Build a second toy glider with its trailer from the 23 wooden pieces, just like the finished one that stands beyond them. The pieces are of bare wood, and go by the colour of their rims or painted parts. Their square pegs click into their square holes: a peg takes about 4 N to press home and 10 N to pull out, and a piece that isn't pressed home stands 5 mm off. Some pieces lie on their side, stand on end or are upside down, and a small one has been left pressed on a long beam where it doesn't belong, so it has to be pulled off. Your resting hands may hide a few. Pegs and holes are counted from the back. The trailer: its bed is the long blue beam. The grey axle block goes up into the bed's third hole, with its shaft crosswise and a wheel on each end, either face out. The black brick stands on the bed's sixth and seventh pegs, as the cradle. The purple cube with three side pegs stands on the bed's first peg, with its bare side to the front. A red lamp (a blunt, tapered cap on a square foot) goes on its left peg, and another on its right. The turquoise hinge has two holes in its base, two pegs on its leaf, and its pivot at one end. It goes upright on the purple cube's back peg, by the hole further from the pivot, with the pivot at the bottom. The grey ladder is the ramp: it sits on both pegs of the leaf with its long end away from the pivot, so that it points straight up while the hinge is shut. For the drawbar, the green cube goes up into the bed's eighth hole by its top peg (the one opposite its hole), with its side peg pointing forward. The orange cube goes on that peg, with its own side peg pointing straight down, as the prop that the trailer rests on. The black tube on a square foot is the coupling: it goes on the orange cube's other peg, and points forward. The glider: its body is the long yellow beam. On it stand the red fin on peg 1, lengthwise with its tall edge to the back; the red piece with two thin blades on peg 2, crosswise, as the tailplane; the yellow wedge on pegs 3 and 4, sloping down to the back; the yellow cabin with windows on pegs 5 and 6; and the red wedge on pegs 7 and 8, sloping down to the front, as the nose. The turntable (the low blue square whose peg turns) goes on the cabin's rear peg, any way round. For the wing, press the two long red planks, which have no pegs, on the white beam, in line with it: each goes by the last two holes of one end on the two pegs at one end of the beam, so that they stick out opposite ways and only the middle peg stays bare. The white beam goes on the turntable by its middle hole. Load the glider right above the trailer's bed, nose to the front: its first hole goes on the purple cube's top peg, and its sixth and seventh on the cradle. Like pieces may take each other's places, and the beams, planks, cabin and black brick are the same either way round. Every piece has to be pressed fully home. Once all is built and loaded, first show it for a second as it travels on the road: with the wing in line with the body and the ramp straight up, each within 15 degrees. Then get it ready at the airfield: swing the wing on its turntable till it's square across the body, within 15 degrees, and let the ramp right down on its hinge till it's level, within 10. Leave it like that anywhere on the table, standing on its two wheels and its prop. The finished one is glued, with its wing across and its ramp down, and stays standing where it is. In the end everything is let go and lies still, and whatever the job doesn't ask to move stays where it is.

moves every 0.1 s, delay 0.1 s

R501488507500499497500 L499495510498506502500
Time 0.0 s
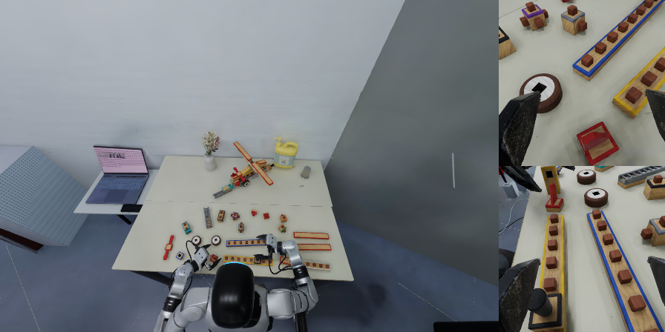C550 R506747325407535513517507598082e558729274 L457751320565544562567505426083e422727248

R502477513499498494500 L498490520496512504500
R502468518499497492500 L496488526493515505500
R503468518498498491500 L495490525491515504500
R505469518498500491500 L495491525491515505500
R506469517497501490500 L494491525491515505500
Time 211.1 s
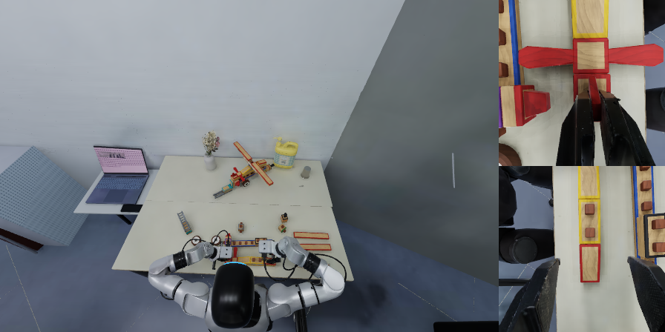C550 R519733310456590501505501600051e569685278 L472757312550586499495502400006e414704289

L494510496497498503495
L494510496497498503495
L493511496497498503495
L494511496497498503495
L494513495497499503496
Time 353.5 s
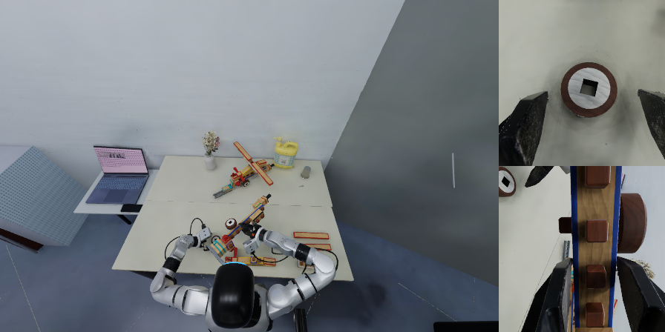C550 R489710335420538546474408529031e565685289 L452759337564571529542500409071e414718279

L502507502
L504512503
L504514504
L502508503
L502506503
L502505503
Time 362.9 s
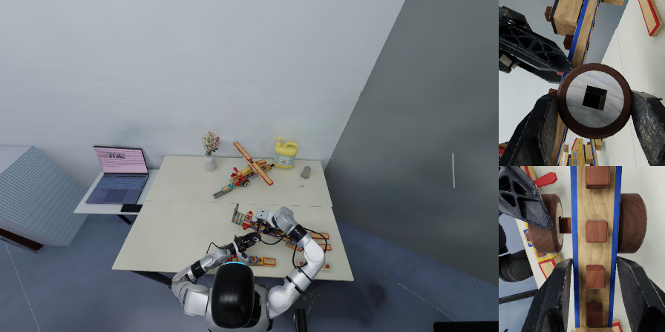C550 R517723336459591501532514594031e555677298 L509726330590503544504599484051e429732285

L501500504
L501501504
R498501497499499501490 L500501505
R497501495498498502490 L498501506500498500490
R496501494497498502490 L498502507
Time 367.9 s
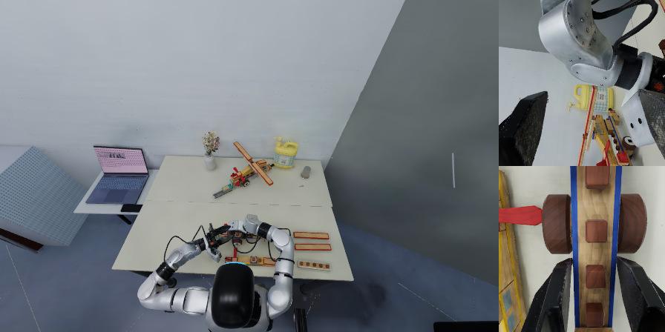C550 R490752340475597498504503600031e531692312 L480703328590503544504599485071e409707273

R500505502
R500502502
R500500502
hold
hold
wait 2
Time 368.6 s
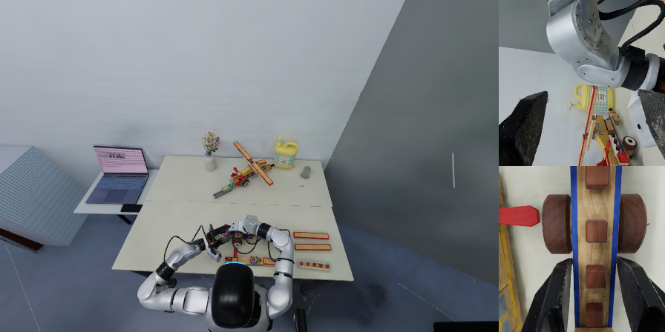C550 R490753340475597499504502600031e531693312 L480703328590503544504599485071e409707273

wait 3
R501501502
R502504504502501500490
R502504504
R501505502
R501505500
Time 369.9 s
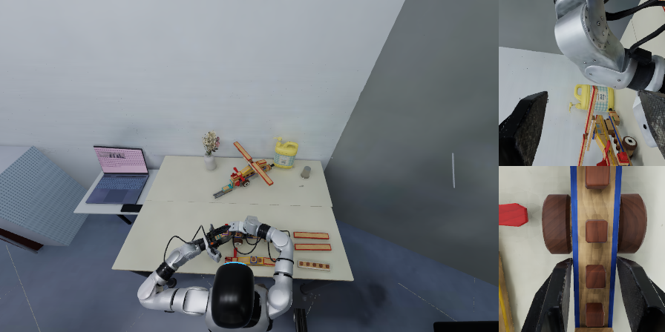C550 R490755342475597501504500600031e531694312 L480703328590503544504599485071e409707273

R501502499
hold
hold
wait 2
R500500500500500500521
R500500500500500500521
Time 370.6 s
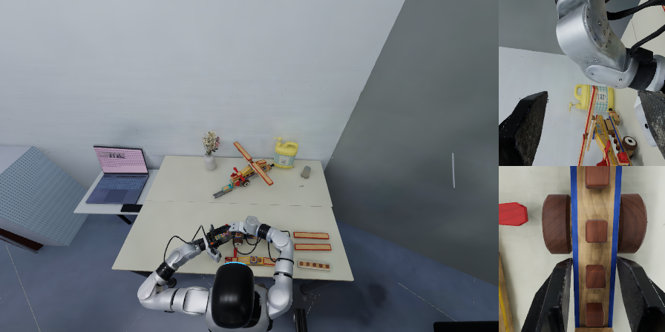C550 R491756341475597501504500600033e531694312 L480703328590503544504599485071e409707273

R500500500500500500518
hold
hold
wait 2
R501492500 L504509498493499502500
R502484500 L507519496486498503500
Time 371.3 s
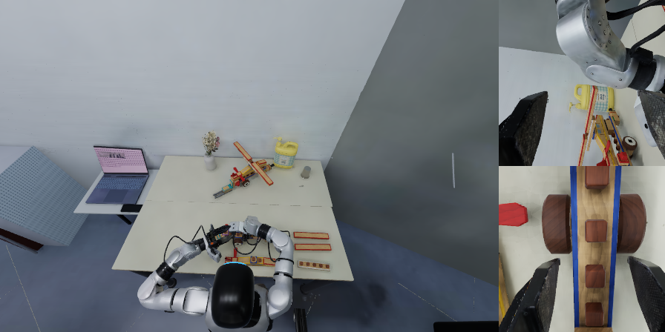C550 R491755342475597501504500600051e532693312 L481704328589504545504599484071e409707273

R503477500 L510527493480498504500
R502475498 L510529492478498504500
R509477497 L510529491477497504500
R516479497 L511529491478497504500
R521481497 L511529491478498504500
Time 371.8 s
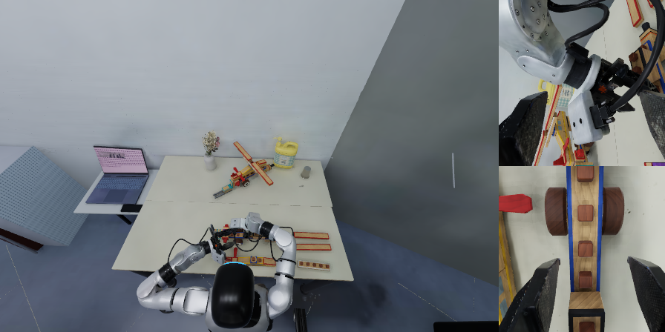C550 R495745343476597503505498600051e535687311 L484715325587523544499589455071e409706274

R520481496 L510530491477498505500
R521482496 L510531490477498504481
R521482496 L510531489477497504481
R513489497 L511531489477498504488
R505496498 L510531489477498505500
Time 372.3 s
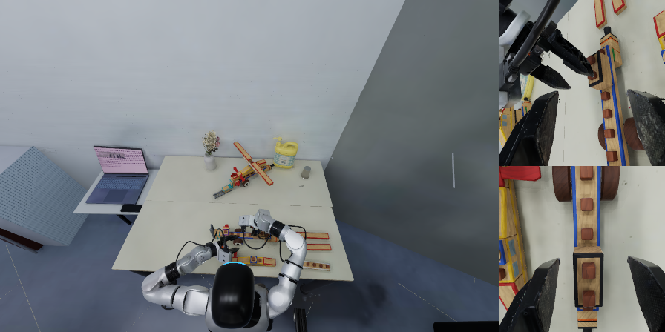C550 R504737341475597502505499600051e542682308 L489726322583542537496571430053e411709279

L510532489477498505500
L509532488477498505500
L510531488477498505500
L509530488477498505500
L509530489477498506500
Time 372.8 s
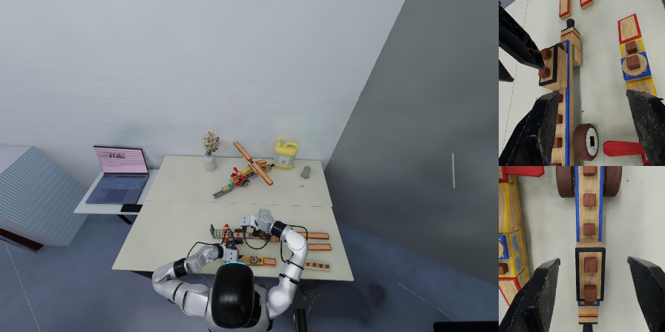C550 R504737341475597501504500600051e543682307 L493737318579557523494544411053e416715286

L508530489477498506500
L508528490479498505500
L507525491482498504500
L506519492486499504500
L504511494492500503500
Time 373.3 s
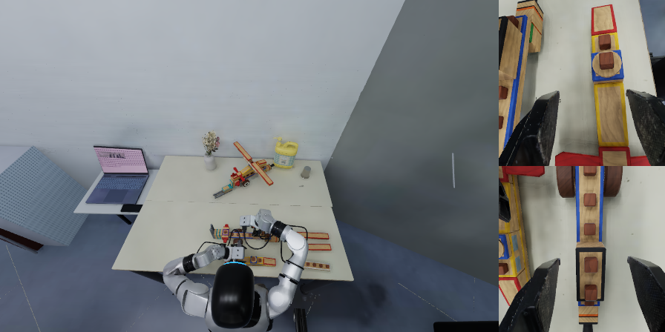C550 R504737341475597501504500600051e543682307 L496748314574567508496516401053e422720292

L504509495494501502500
L505508496494501501500
L506508496493501501500
L505508495494501501500e505499507
L505508495494501502500
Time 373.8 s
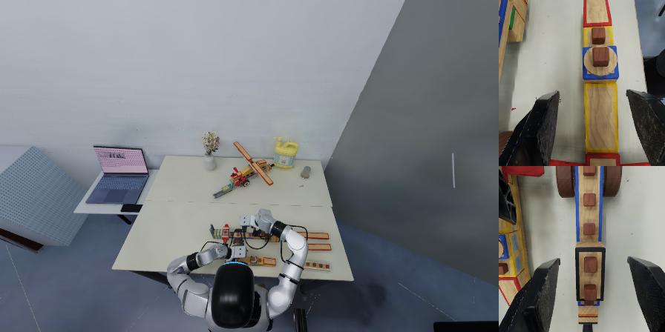C550 R504737341475597501504500600051e543682307 L497752313572570502497506400053e425721294

L505507495494501501500
L505505497496501501500
L503502497
L503500498
L503499498
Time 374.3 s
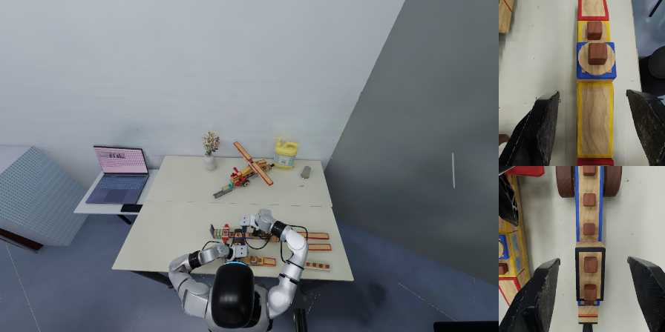C550 R504737341475597501504500600051e543682307 L498754312570571498498500400053e426721295

L503499498
L503499498
L502499499
hold
hold
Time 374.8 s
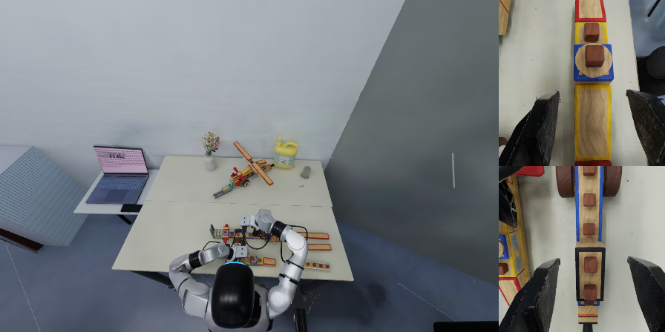C550 R504737341475597501504500600051e543682307 L498754311570571497496500400053e426721295

hold
hold
hold
L507506500
L513511500
L513514501
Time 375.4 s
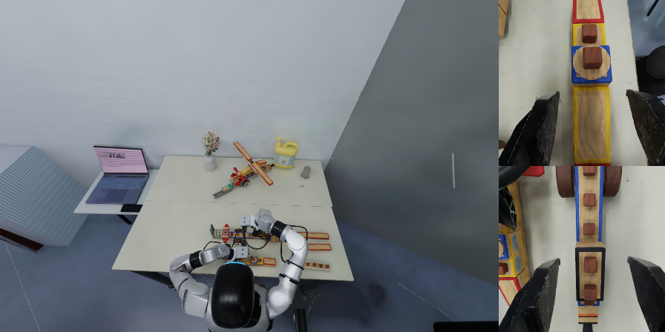C550 R504737341475597501504500600051e543682307 L502756310571570496495500400053e428722296

L506510502
L505509502
L506508502
L506508502
L506507501
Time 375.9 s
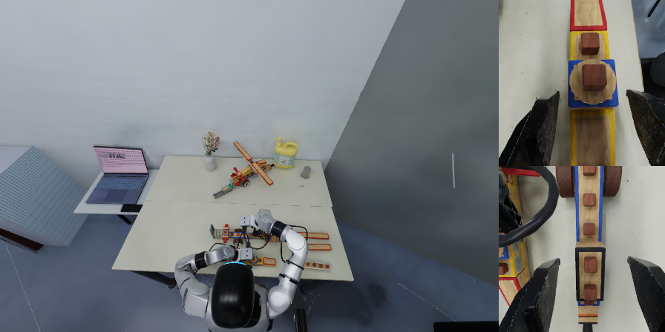C550 R504737341475597501504500600051e543682307 L505759310571571496495500400053e431725296

L505507502
L503505502
L503505501
L503505501
L502505501
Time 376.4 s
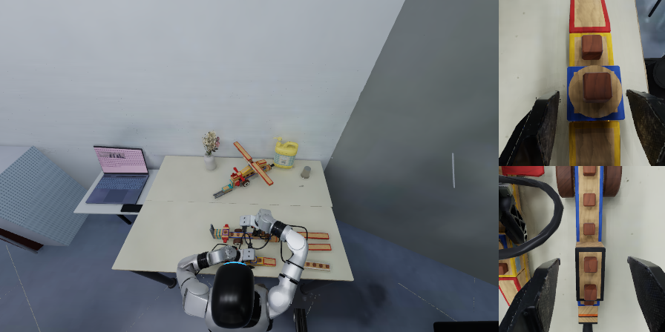C550 R504737341475597501504500600051e543682307 L506761311570571497496500400053e433726296

L501503501
L500501501500499499460
L500501500500499499460
L500501500500500500462
L499501500500500500470
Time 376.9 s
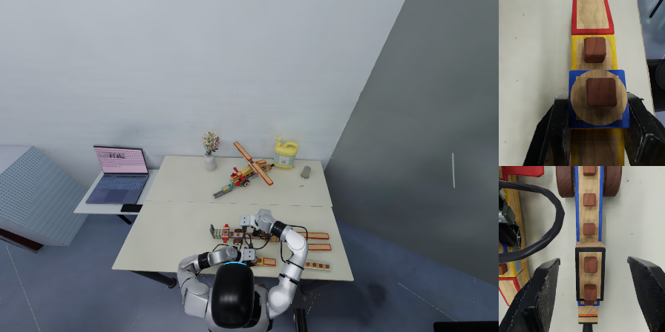C550 R504737341475597501504500600051e543682307 L507761311571571497496501400031e433727296

L499501500500500500470
L499501501500499500470
hold
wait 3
R510496505500505500500 L500495500
R520491511500510500500 L500488500
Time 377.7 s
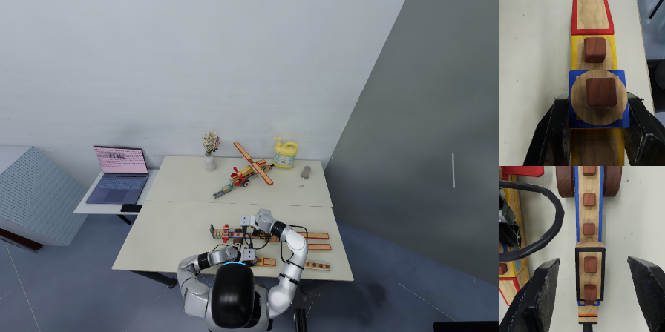C550 R505737341475597501505500600051e544682307 L507761311571570497496501400031e433726297

R528489515500514500500 L500478500
R530489515500515500500 L502469499
R530489514500515500500 L502462505501502498490
R530489514500515500500 L500460511
R530489515500515499500 L499460517
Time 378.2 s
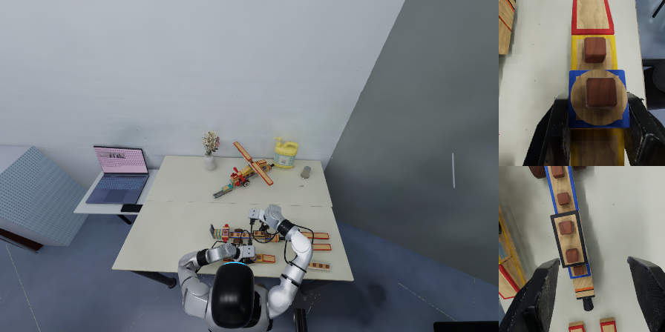C550 R517732347475597507526500597051e547680305 L506751314570572499497502400031e434722301

R531489515500515499500 L498462519
R531489515500515500500 L496464523
R532489515500516500500 L496465524
R521493510500510500500 L495467526
R512497505500505499500 L495470526
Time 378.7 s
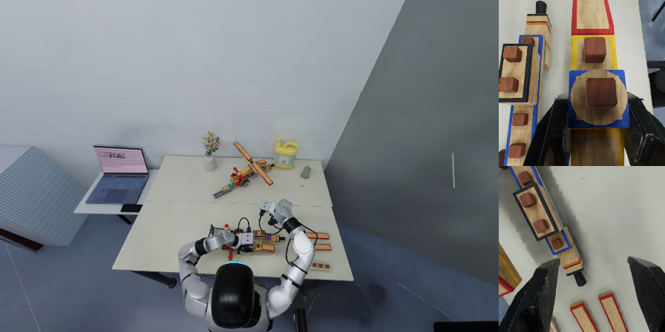C550 R529727352477597512546500589051e548679304 L504737323569572498496501400031e435713307

R503500501 L497477519
L497484519
L497487518
L497487520
L498489516
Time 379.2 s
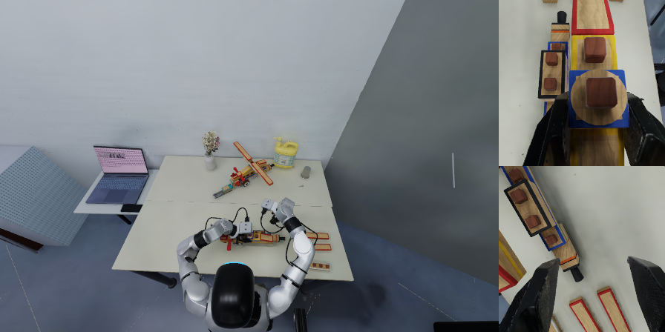C550 R530727353478597512546500589051e548679304 L502731331570571497496499400031e435706309

L499490513
L500494509
L501498505
L502500503503501499490
L502502502
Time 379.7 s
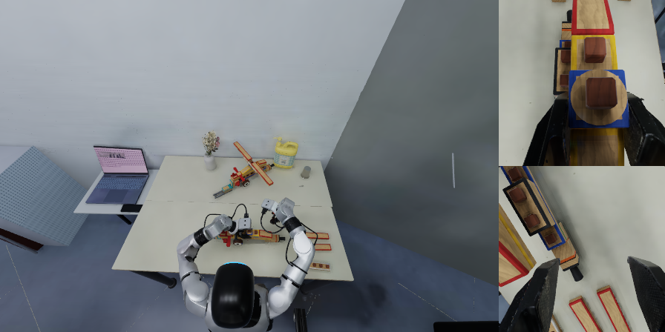C550 R530727353478597512546500589051e548679304 L501732334570571497496499400031e436705309

L502501502
L503498502
L503495501
L503493501
L503493501
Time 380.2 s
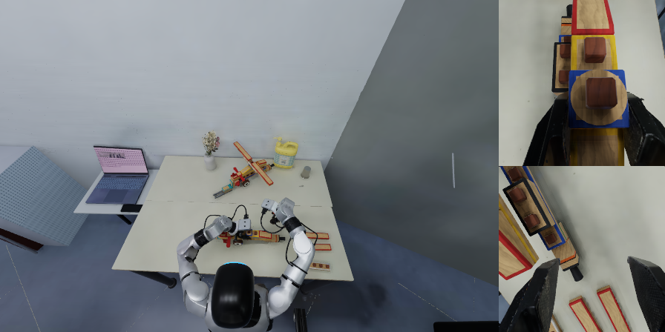C550 R530727353478597512546500589051e548679304 L501734334570571497496500400031e435707309

L503493502
L503493502
L503494502
L502495501
L501496501
L500498501
hold
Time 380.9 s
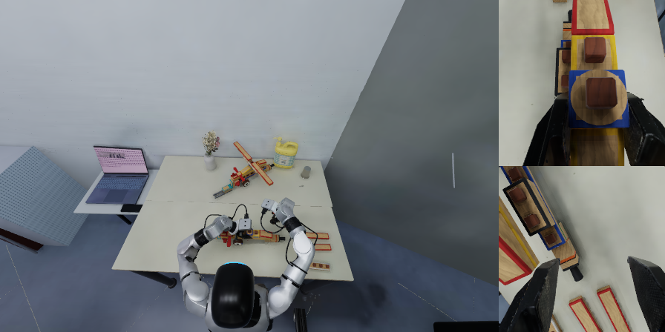C550 R530727353478597512546500589051e548679304 L502732335571571498496502400031e436706309

hold
hold
hold
L500502506
L500503511
L500505514
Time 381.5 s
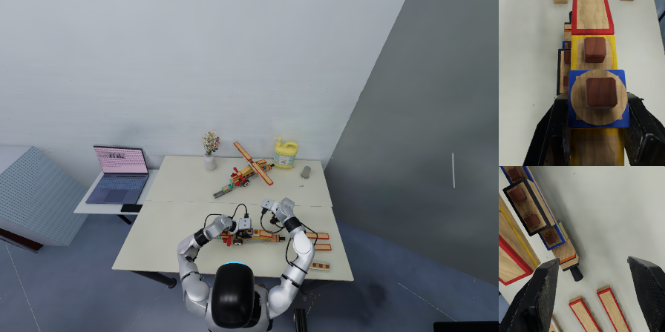C550 R530727353478597512546500589051e548679304 L502732337571570498496502400031e436706310

L500505511499501501490
L500505509
L500504508
L500504506
L500504503
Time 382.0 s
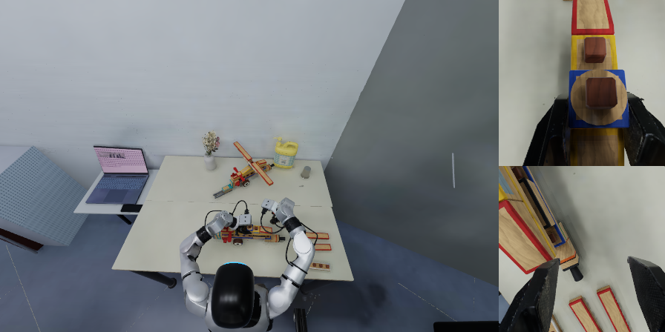C550 R530727353478597512546500589051e548679304 L502734341571571498496501400031e438706310

L500506500
L501506498
L500506498
L500504498
L501503499
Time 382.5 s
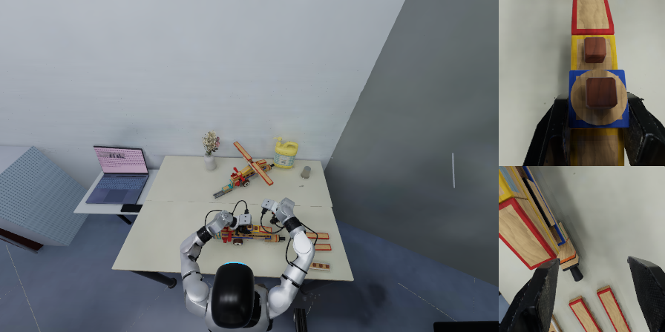C550 R530727353478597512546500589051e548679304 L502735341571571497495501400031e439706310

L501503499
L501503499
L500502499
L500502499
hold
hold
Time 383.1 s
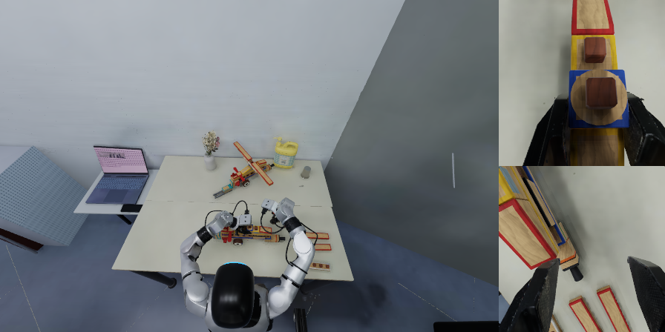C550 R530727353478597512546500589051e548679304 L502736341570571497495501400031e439706310

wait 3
L501500499499500499490
hold
L500501499
L500502500
L500502500
L499503500
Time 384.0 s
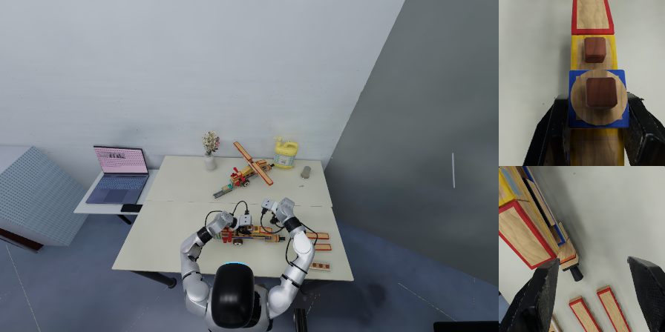C550 R530727353478597512546500589051e548679304 L502736341571571497495501400031e438707310

L499503500
L499503500
L500503500
L498507499499499501490
L497510499498499502490
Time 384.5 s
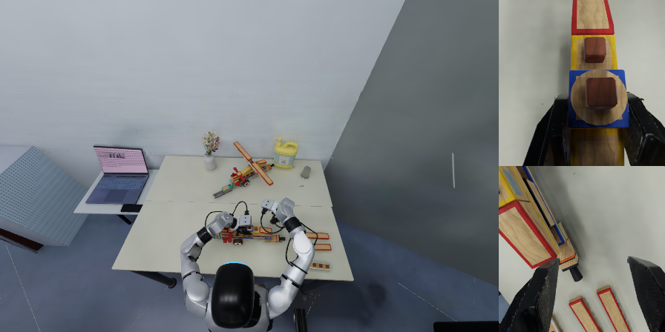C550 R530727353478597512546500589051e548679304 L502737341571570497496500400031e438708310

L496512498497499503490
L494515498496498503490
L494517498496498504490
L493519497495498504490
L492522496495498505490
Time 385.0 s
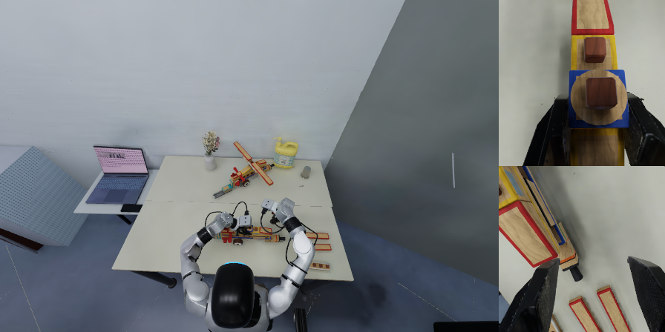C550 R530727353478597512546500589051e548679304 L502738341571570497495500400031e438708310

L491523496494497505490
L491524496494497505490
L491524496494497505490
L491525495494497506490
L500500500500500500490
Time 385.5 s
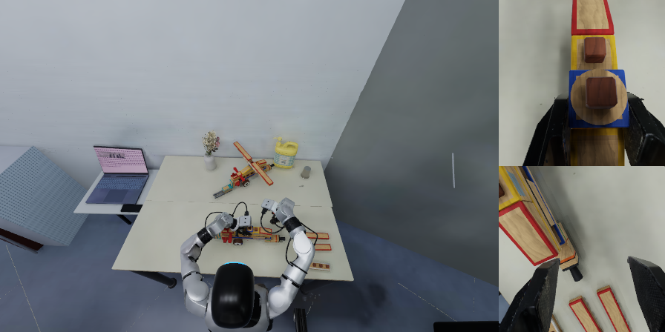C550 R530727353478597512546500589051e548679304 L502739341572569496495500400031e438708310

hold
L499503500
L499503500
L498504500499499501521
L498504499499499501521
L499503499499499501518
L499501500
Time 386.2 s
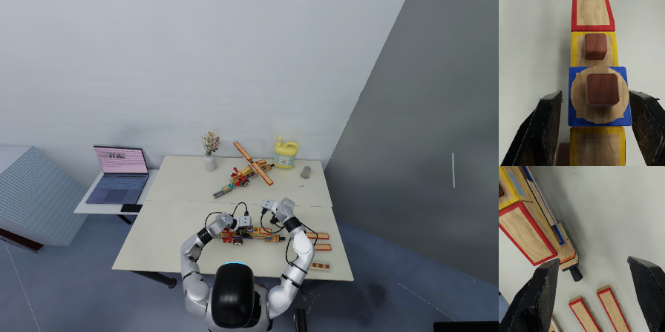C550 R530727353478597512546500589051e548679304 L502740341571570496495499400051e438709310

hold
hold
hold
R511509498499497496500 L494495500
R523518497498494492500 L489489500
R532525496497491489500 L480479500
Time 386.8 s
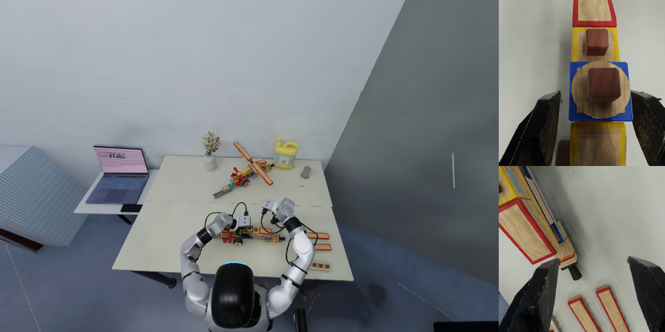C550 R534730352483598510542499591051e549680304 L499738341570571497496500400051e437707309

R534528495497490487500 L475472499
R523518497498493491500 L483479498
R523518496498494491500 L495489497
R526521496498493491500 L502496497
R534527495497491488500 L501497499
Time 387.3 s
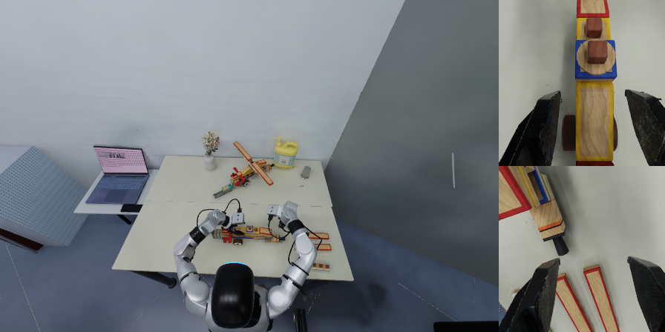C550 R543738350494600504532498595051e551683303 L494733342570571498496500400051e433704308

R535527495497491488500 L501497499
R536527496497490487500 L501497499
R536526495497491487500 L501498500
R534524496498491488500 L500498500
R528521496498492490500
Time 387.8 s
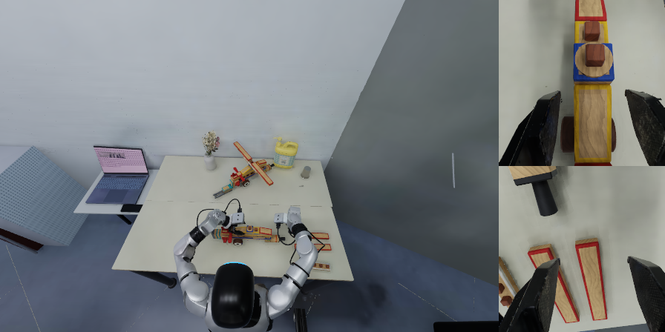C550 R557749347511599500518498598051e553688303 L494732341571571497496500400051e433704308

R524518497498493491500
R516512498499496494500
R514510498499497495500
R513509497499498496500
R514510496498498495500
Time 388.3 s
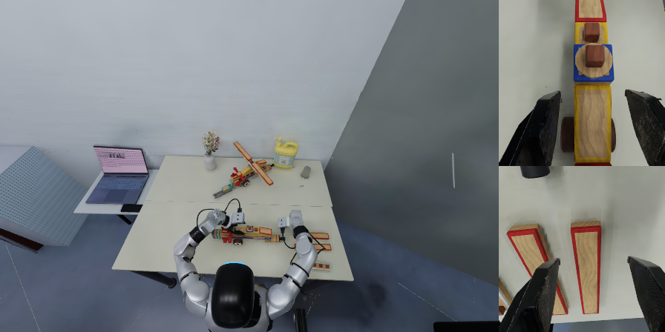C550 R564754347519598499510499599051e553691303 L494732341571570497496500400051e433704308

R512509497498498496500
R511508497499498496500
R511507497499498496500
R511507496499498496500
R511508496498499496500
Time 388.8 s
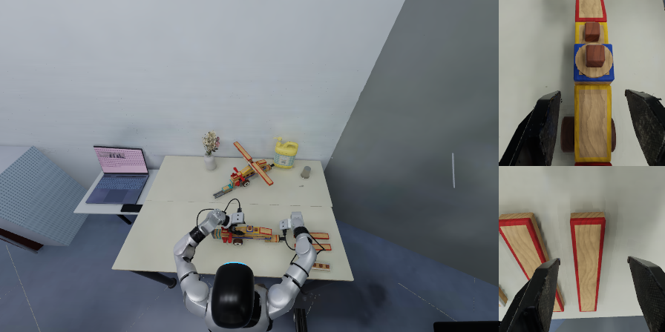C550 R567757346523597499506499600051e553693303 L494732341571570497496500400051e433704308

R508506497
R507504497
R505502497
R505503497
R505503497
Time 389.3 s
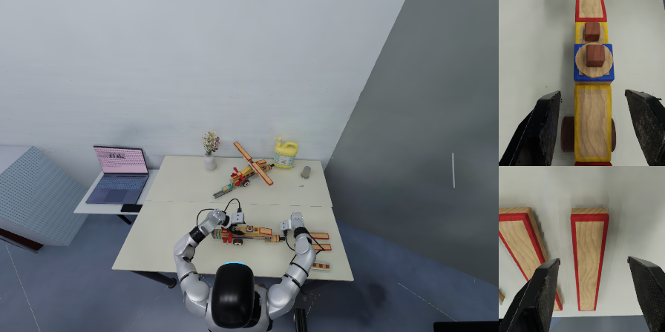C550 R568758346525597499505500600051e553694303 L494732341571570497496500400051e433704308

R505503497
R503502497
R502501498
hold
hold
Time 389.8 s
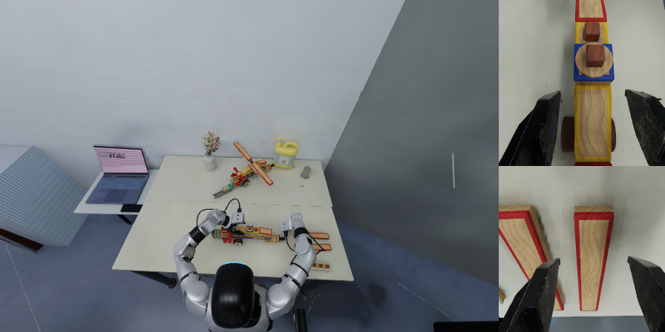C550 R568758345526597498505501600051e553695303 L494732341571570497496500400051e433704308

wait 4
R501507500
R502512500
R502513502
R500507503
R499506503
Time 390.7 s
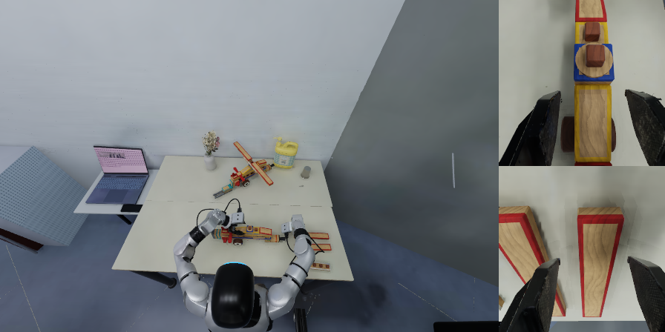C550 R570762345527596497506502600051e552697304 L494732341571570497496500400051e433704308

R499506502
R499508502
R498508502
R498506502
R498504502
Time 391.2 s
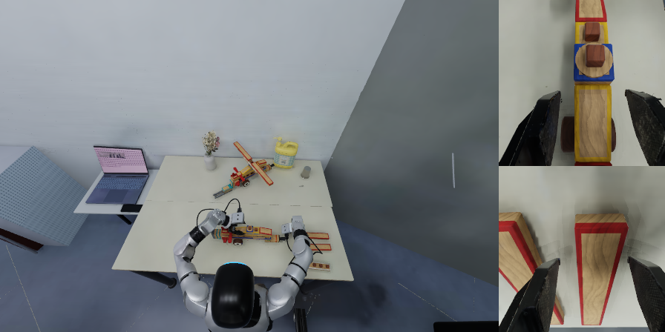C550 R571766345527596497506501600051e551700304 L494732341571570497496500400051e433704308

R498504502
R498503502
R498501502
R498500502501500501460
R497500501501500501460
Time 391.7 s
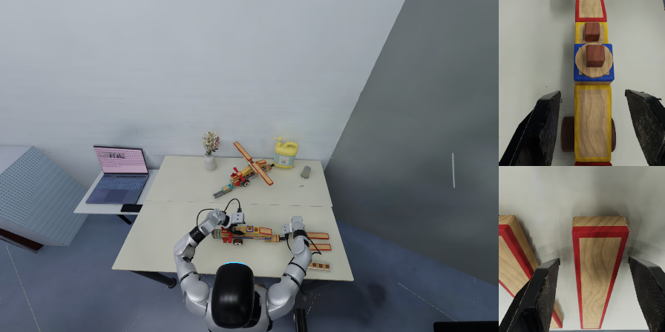C550 R571766345527596498506501600038e550701304 L494732341571570497496500400051e433704308

R497500501500500501462
R498500500500500501470
R498500501500499501470
R499500500500500501470
hold
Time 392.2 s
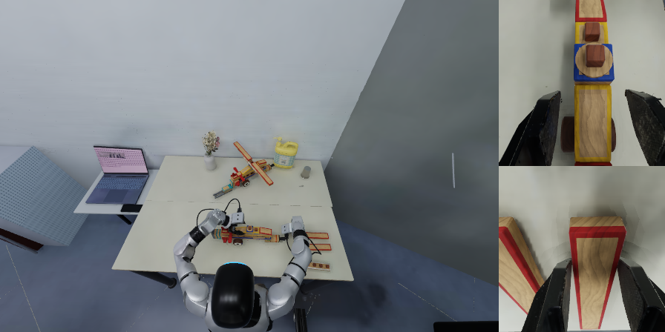C550 R571766345527596498505500600031e550701304 L494732341571570497496500400051e433704308

hold
hold
hold
R499494500
R499488500
R499479500
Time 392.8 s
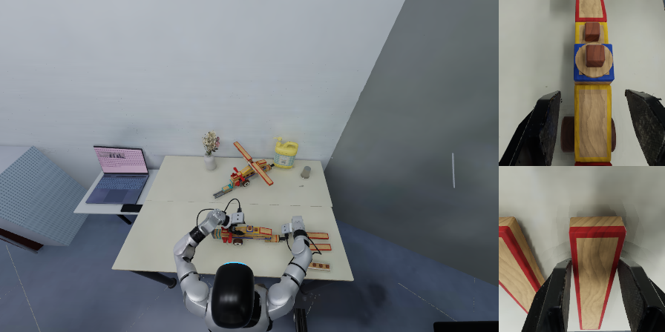C550 R570765345525597498505501600031e552699304 L494732341571570497496500400051e433704308

R502472500
R510479488
R517489477500501498490
R522496469
R520496470500500498490
